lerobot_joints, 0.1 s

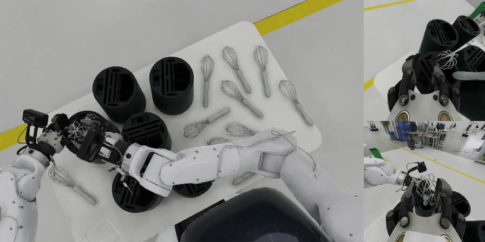R joints -36 -87 19 -95 -61 35 28, 472 213 403, 77 63 -10, 64 -77 6, 48. L joints 38 -36 -32 -70 16 -34 -16, 566 260 239, 58 -68 -45, -66 -71 23, 22. Camera 225 34 1227, 19 -9 -98, -42 -91 0
{"right_j1.pos": -36.5, "right_j2.pos": -86.9, "right_j3.pos": 18.9, "right_j4.pos": -95.0, "right_j5.pos": -60.5, "right_j6.pos": 35.3, "right_j7.pos": 27.6, "right_grip.pos": 40, "left_j1.pos": 38.1, "left_j2.pos": -36.2, "left_j3.pos": -31.9, "left_j4.pos": -69.5, "left_j5.pos": 16.2, "left_j6.pos": -34.5, "left_j7.pos": -16.1, "left_grip.pos": 18}

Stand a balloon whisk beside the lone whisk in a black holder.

{"right_j1.pos": -39.9, "right_j2.pos": -86.4, "right_j3.pos": 18.0, "right_j4.pos": -91.4, "right_j5.pos": -60.1, "right_j6.pos": 33.6, "right_j7.pos": 22.1, "right_grip.pos": 5, "left_j1.pos": 38.3, "left_j2.pos": -36.4, "left_j3.pos": -31.7, "left_j4.pos": -69.4, "left_j5.pos": 16.4, "left_j6.pos": -34.3, "left_j7.pos": -16.3, "left_grip.pos": 18}
